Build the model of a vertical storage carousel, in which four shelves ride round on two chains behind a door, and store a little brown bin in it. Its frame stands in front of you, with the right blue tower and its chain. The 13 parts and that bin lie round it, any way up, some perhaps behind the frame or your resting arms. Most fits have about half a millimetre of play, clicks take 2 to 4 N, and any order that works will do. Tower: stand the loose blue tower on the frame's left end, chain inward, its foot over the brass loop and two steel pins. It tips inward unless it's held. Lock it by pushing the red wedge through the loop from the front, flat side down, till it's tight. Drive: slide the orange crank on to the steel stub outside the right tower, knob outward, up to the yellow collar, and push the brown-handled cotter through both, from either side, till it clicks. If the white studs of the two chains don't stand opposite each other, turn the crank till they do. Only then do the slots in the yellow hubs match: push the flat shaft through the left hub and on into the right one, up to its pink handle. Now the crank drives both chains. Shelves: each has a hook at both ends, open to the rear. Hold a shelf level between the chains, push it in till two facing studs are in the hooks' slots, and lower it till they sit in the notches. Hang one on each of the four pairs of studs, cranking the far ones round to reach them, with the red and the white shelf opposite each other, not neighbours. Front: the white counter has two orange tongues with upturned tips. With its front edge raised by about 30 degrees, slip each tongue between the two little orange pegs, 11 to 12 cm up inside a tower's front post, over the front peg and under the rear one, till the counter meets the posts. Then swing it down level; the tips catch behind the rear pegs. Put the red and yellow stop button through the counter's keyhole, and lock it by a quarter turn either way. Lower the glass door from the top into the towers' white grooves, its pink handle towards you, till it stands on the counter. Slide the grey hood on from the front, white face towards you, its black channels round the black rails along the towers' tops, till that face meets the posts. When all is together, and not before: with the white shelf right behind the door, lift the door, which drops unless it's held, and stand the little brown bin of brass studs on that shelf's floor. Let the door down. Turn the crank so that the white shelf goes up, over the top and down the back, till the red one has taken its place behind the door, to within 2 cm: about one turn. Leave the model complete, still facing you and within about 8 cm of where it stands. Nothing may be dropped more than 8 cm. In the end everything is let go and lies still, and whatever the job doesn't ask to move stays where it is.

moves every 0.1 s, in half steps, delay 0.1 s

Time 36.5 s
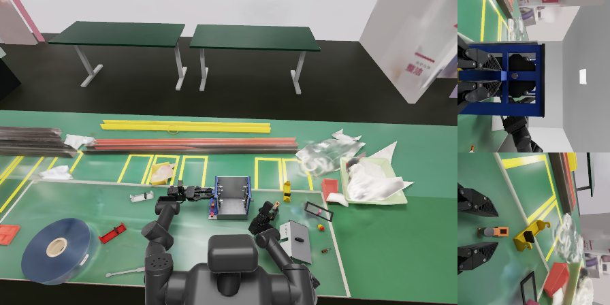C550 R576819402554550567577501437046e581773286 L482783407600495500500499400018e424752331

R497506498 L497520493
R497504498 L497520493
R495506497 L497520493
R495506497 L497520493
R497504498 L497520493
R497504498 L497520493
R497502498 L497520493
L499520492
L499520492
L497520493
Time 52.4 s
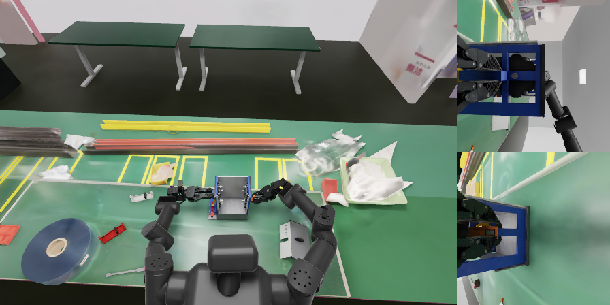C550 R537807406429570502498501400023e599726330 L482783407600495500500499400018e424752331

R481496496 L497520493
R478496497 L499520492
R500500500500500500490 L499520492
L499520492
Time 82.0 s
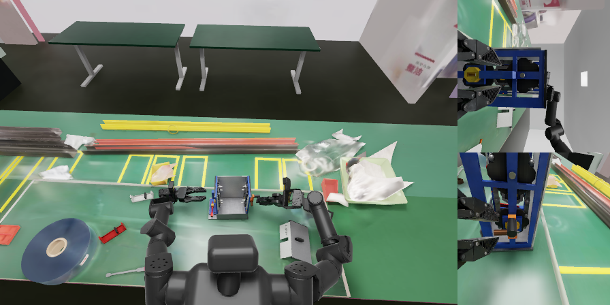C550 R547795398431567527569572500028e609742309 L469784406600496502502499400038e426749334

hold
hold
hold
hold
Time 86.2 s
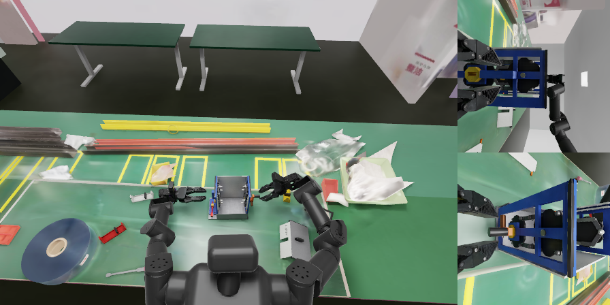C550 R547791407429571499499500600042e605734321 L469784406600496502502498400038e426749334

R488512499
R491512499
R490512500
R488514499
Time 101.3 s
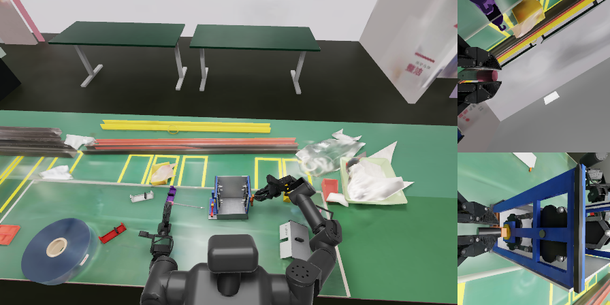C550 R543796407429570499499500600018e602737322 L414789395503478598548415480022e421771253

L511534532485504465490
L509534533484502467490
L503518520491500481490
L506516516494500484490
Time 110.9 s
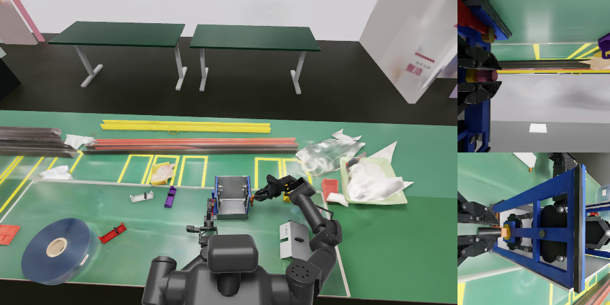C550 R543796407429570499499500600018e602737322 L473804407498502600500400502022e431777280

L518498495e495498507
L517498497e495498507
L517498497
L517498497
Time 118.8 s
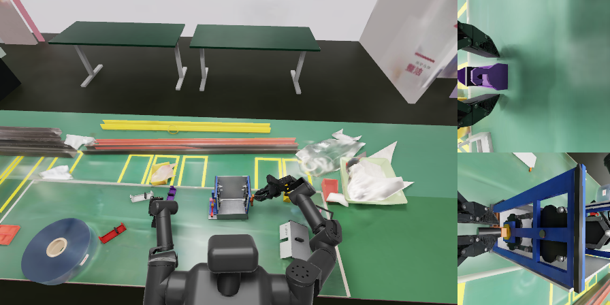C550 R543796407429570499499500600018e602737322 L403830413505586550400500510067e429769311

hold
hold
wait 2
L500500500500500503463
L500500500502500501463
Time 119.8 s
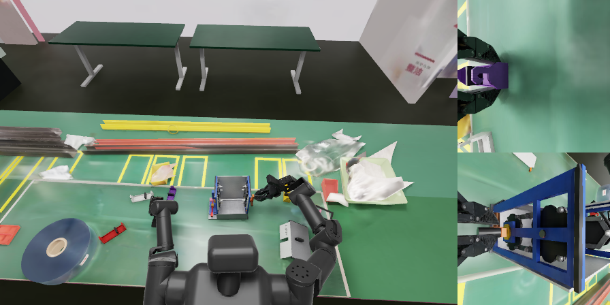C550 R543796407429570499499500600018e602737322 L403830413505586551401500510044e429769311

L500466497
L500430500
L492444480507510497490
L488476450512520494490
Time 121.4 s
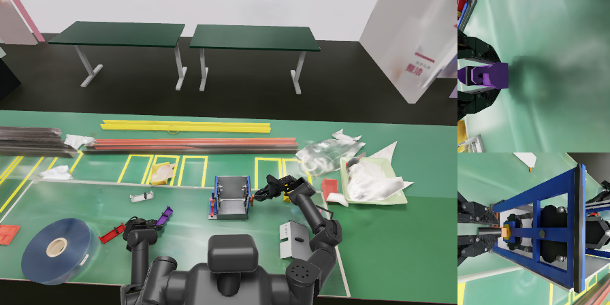C550 R543796407429570499499500600018e602737322 L397823373528585545413502549044e410770270

L486498454498514506490
L491498464499512504490
L494498474499510504490
L495506487
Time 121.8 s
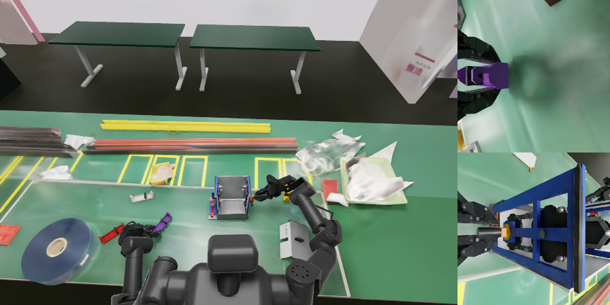C550 R543796407429570499499500600018e602737322 L395823365528586542417500556044e407767263

L498512496
L499514502e494496498
L502512501e494496498
L500512500
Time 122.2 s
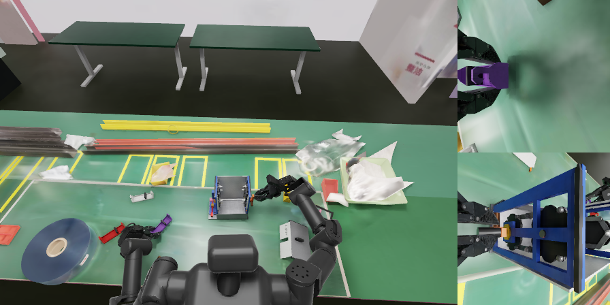C550 R543796407429570499499500600018e602737322 L395825365528586542417500556044e406766262

L500512500
L500512500
L502508501
hold
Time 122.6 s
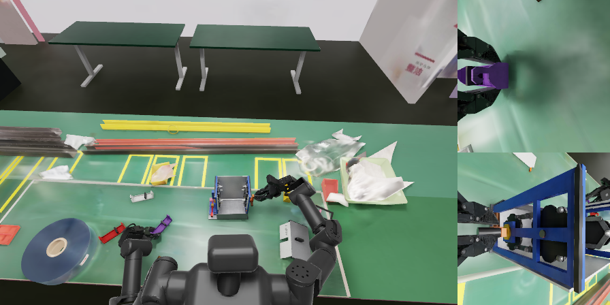C550 R543796407429570499499500600018e602737322 L394828364528587541418500557044e406766262

hold
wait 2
L503504502
L502508504
L502506501
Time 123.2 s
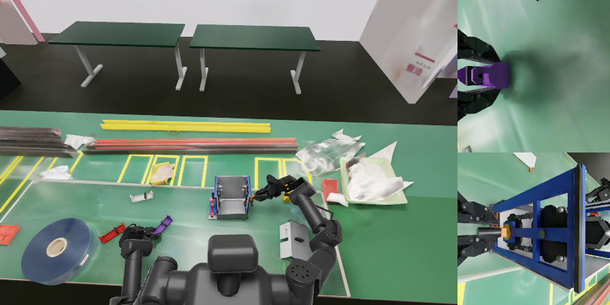C550 R543796407429570499499500600018e602737322 L395829364528587541418500557044e407766262

L500506503
L499510502
L500508500
L501504498
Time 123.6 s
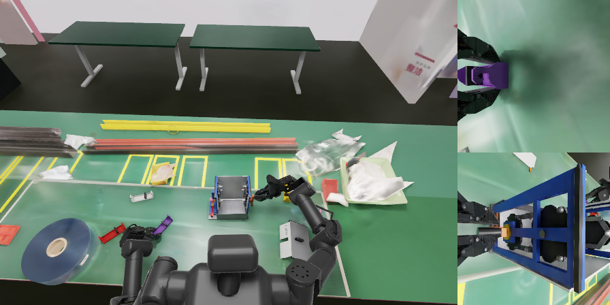C550 R543796407429570499499500600018e602737322 L395830365528586542418499557044e407766262

L500500500
hold
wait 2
L500500500500500500524
L500500500500500500524
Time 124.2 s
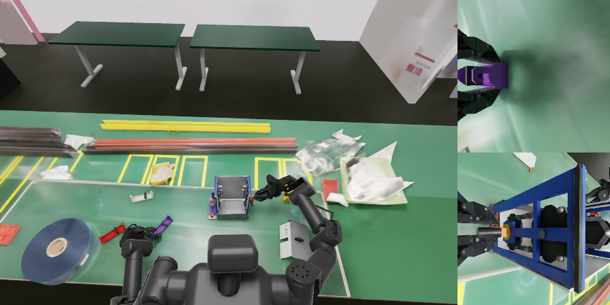C550 R543796407429570499499500600018e602737322 L395830365528586542418499557046e407766262

L500500500500500500520
L500500500500500500508
hold
hold
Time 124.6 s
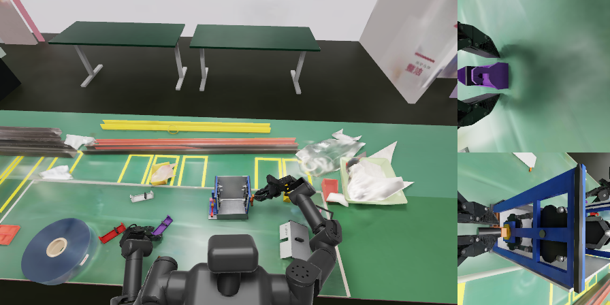C550 R543796407429570499499500600018e602737322 L395830365528586542418499557066e407766262

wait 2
L492478490
L486458478
L478446475
L480444473
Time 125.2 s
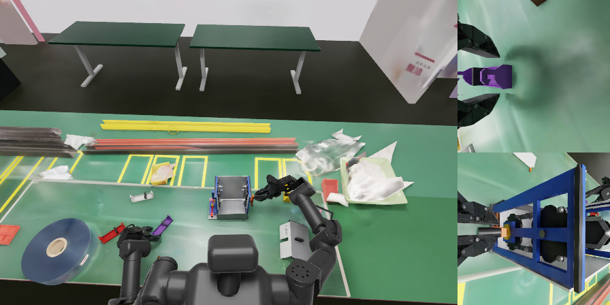C550 R543796407429570499499500600018e602737322 L394825362529586542418500557066e406765260

L494460484506506516460
L510476492511514530460
L528490495510518531460
L529496494510516531476
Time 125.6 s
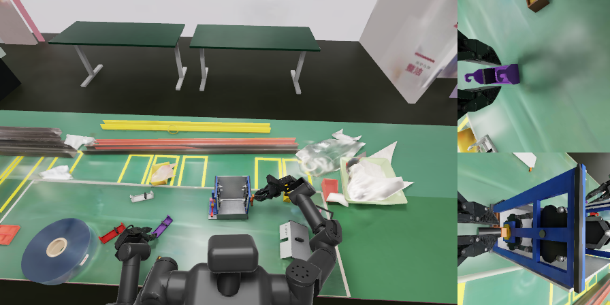C550 R543796407429570499499500600018e602737322 L392817360518588545422485561033e405763254

L531500495510514531488
L533506491507514532495
L531510490506514533500
L529512491505514535500
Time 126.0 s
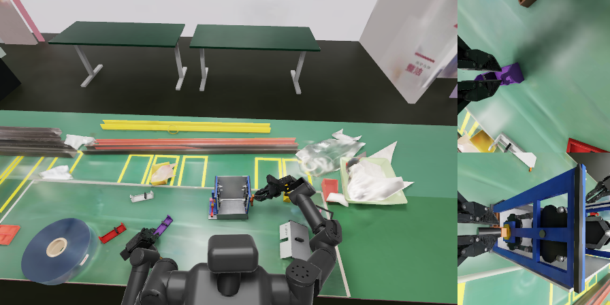C550 R543796407429570499499500600018e602737322 L397817360498586551436460566016e407761247

L527512492503512534500
L526512494501512533500
L525512496501514533500
L521510498501514533500
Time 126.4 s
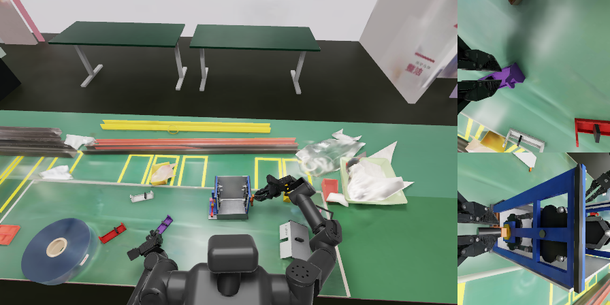C550 R543796407429570499499500600018e602737322 L400818359482583553452445568016e406759245

L518510498500514534500
L518510503499514533500
L519510504497514532500
L517508504496514534500e517520517
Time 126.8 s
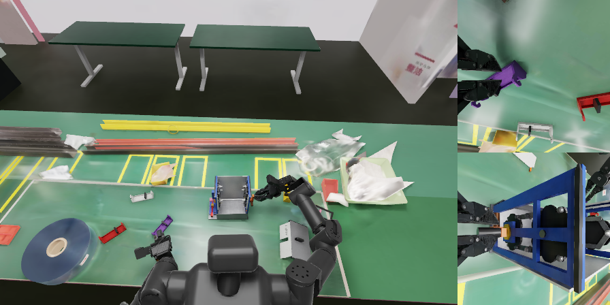C550 R543796407429570499499500600018e602737322 L402819360465575556476435572016e406761248

L517508504495514535500e524522514
L518510505494512533500
L519508508494514533500
L519508508493514534500
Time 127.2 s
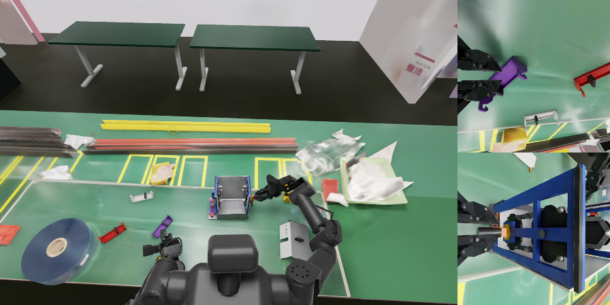C550 R543796407429570499499500600018e602737322 L404820361453567558498434575016e409764251

L517508507491514533500
L519508508490512532500
L516506509489512534500
L518508510489512534500
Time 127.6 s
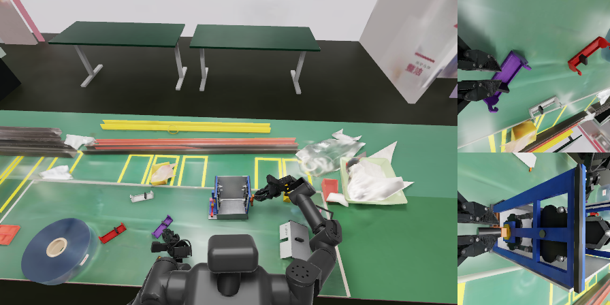C550 R543796407429570499499500600018e602737322 L408820363442556559524442578016e413768255

L518506510487512532500
L519508511485510531500e531516507
L518506510486510534500e538518505
L515508506484508533500
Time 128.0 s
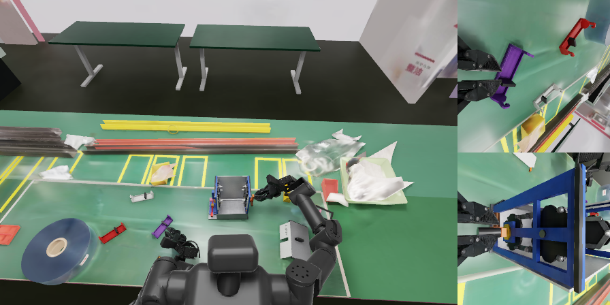C550 R543796407429570499499500600018e602737322 L412821365434546560543458580016e417771259

L513506509484506533500
L515504510485506531500
L510504507490504518500e531510497
L509502504491502516500e535510493
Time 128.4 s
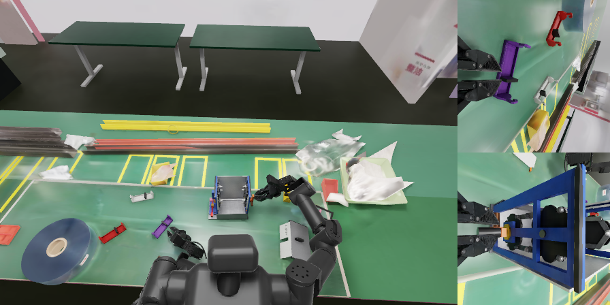C550 R543796407429570499499500600018e602737322 L414822367428538559554475581016e422773261

L506502499488500521500
L506504502488502521500
L508498506488502524500
L510496502485500528500e539510508
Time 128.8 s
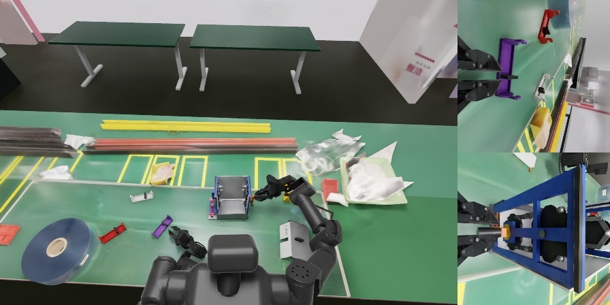C550 R543796407429570499499500600018e602737322 L415821367423530556557491582016e427775262

L509498504489500519500e540508499
L501504498497498505500
L495502497
L497502498
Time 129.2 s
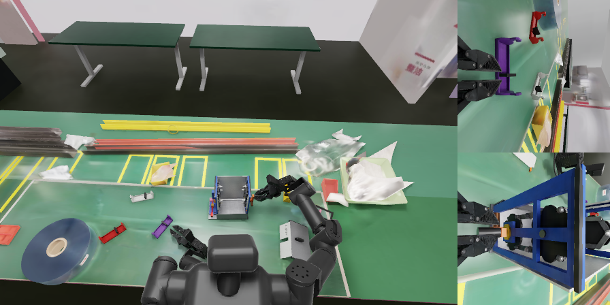C550 R543796407429570499499500600018e602737322 L417821367421526555557499582016e431776263

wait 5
L478506514498498499500
L460512526498496499500
L467506523
L472506519
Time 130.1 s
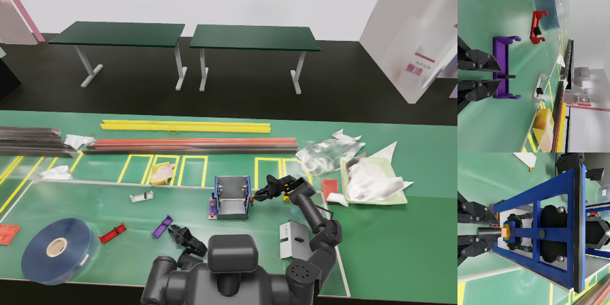C550 R543796407429570499499500600018e602737322 L412823370420527554556500583016e430776264

L472508519
L469504520e502502514
L477502516500498500500e504502512
L482504512
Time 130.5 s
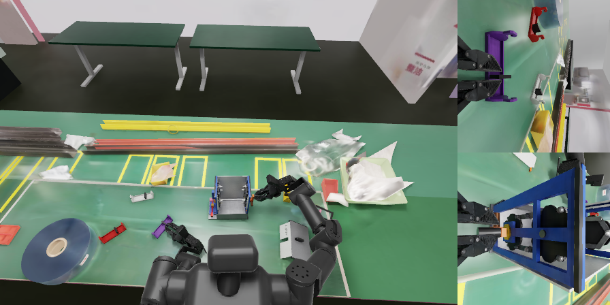C550 R543796407429570499499500600018e602737322 L407824373420527553555500583016e429776267

L486504512
L488502511
L489502509
L490500508
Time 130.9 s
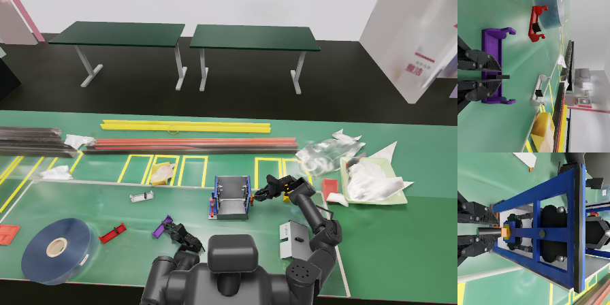C550 R543796407429570499499500600018e602737322 L404825375420528553555500583016e429776268

L490500508
L489500509
L493500507
L495498504
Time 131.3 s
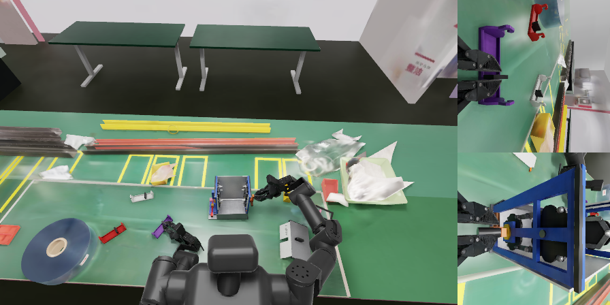C550 R543796407429570499499500600018e602737322 L403826376420528553555500583016e429776269

hold
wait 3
L501498506
L503496507
L502496504
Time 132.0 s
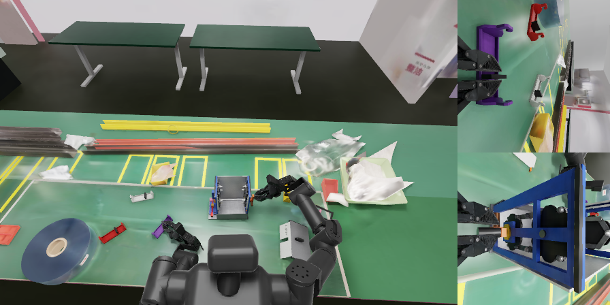C550 R543796407429570499499500600018e602737322 L403825377420527553555500584016e429776269

hold
L502500501500500500484
L500500500499500502484
L500500500499500502490
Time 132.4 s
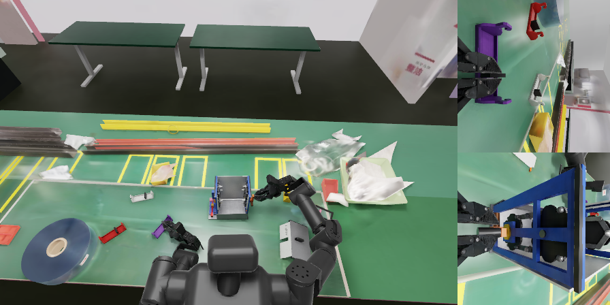C550 R543796407429570499499500600018e602737322 L403825377420527553555500583008e429776269

L500500500500500500492
L502500501500500500492
L500500500500500500492
L500466500
L501430498
L532444500506506485492
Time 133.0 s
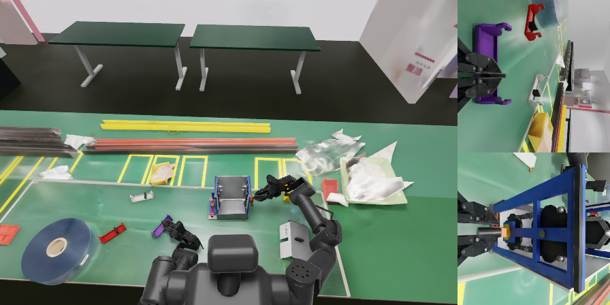C550 R543796407429570499499500600018e602737322 L403821377420528553555501584008e427776268

L559478495507510469492
L573496490504512466492
L577494491504514471492e514496463
L563496493502512477492e512496472
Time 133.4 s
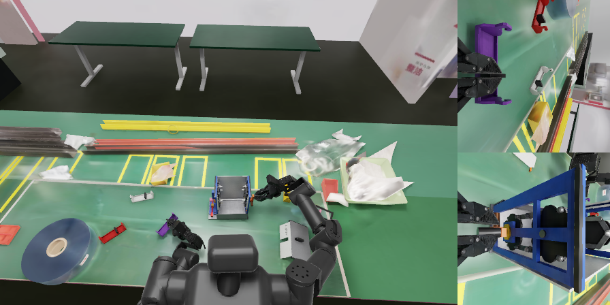C550 R543796407429570499499500600018e602737322 L414816377430540559559487579008e426775263

L561496489499510477492
L567490491499512477492
L570490491499514477492
L571488489495514479492
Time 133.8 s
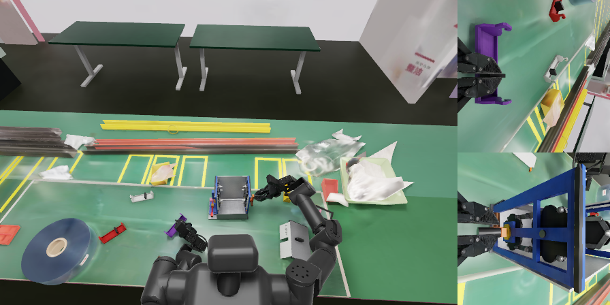C550 R543796407429570499499500600018e602737322 L429815375444552565563476574008e427774258

L572486487493514483492
L573484490495516482492
L549490493496510488492
L547488492494512491492
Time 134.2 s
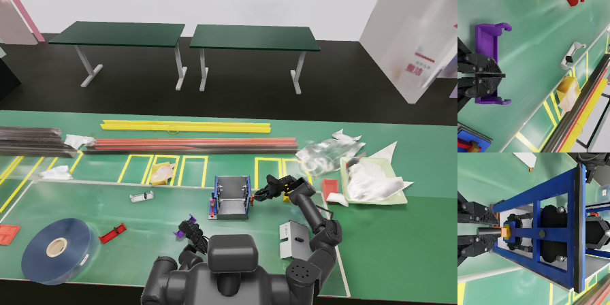C550 R543796407429570499499500600018e602737322 L442812373457560567567472569008e427773256

L561484489491516491492
L571476489492520490492
L551482494497514493492
L548480495497516498492
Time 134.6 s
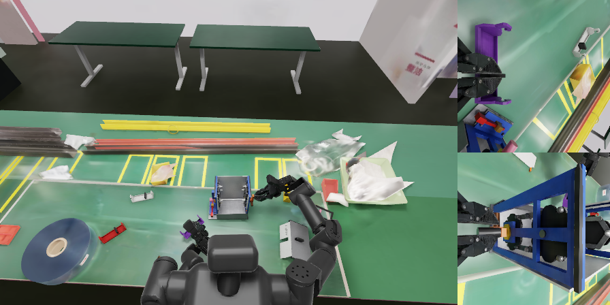C550 R543796407429570499499500600018e602737322 L453810371467566567572472563008e426773257

L562478492494522501492
L568472494494524501492
L568472494497528505492
L569468495499530509492e514506515
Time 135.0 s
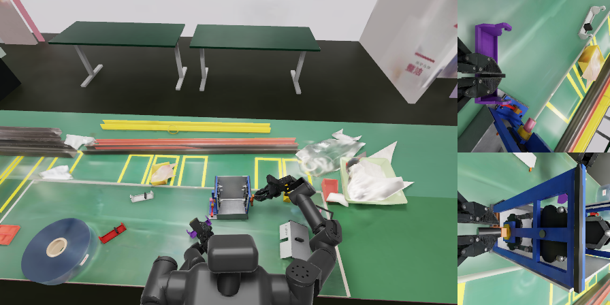C550 R543796407429570499499500600018e602737322 L466806369478569569583476550008e427774260

L557474496500524507492e521508508
L557472503503522507492
L561468507506526512492
L554470506506522509492
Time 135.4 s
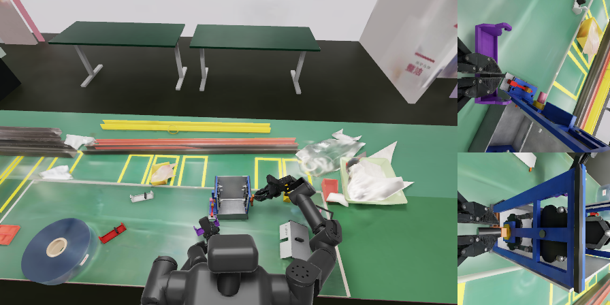C550 R543796407429570499499500600018e602737322 L477802368485568572591481536008e429775263

L566460517512522511492e529510528
L581446530518526515492e542514542
L597432532525524517492
L592424536529518518492
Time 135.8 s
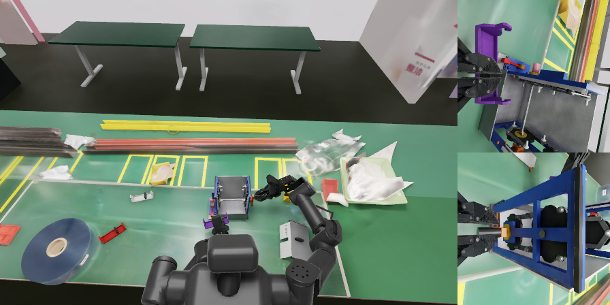C550 R543796407429570499499500600018e602737322 L493791373491556582598490517008e435777271

L590418524530514516492
L581412518534512514492e546504539
L572416509534518511492e522500528
L564422503533522509492
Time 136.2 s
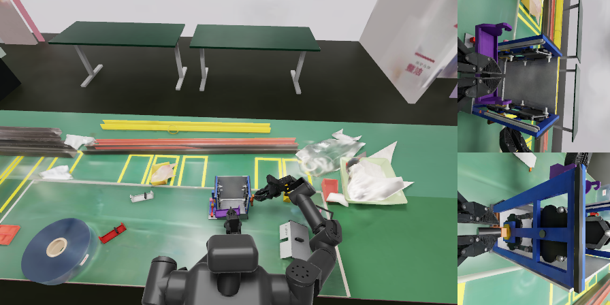C550 R543796407429570499499500600018e602737322 L509774377495535593600499506008e441778280

L535452503519514504492
L513484499507504500492
hold
hold
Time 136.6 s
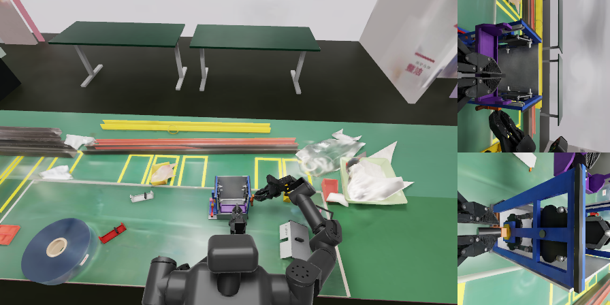C550 R543796407429570499499500600018e602737322 L513768378500527596600500500008e441778284

hold
hold
L497498525
L497496549498500499492
L494494564
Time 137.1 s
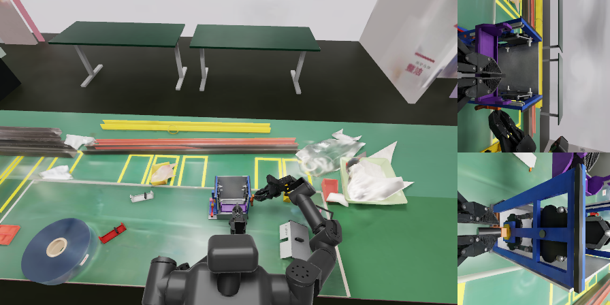C550 R543796407429570499499500600018e602737322 L513769380500527596600500500008e441778285

L495494563
L495496538
L497496532
L501500533
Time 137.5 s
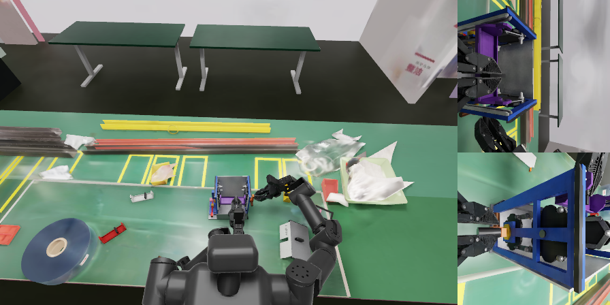C550 R543796407429570499499500600018e602737322 L513768391500527596600500500008e443777291

L497498535
L499498526e496492534
L499498522498498499492e493492534
L498496520
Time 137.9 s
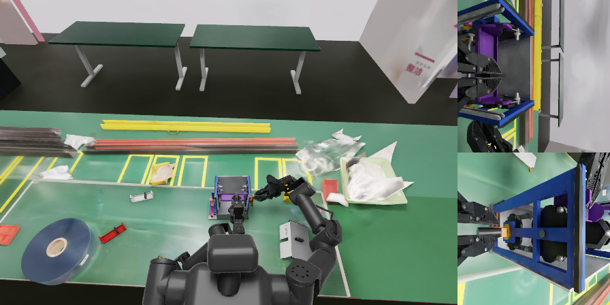C550 R543796407429570499499500600018e602737322 L512768396499528596600500501008e443776295

L501496516
L500498514
L500498510
L499498512e489494522
